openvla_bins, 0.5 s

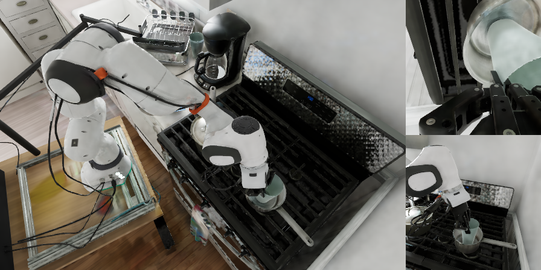R 211 205 834, 30 68 68, 78 -58 24, 5. Camera 976, 0 -54 -84

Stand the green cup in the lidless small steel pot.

128 130 130 128 128 128 1
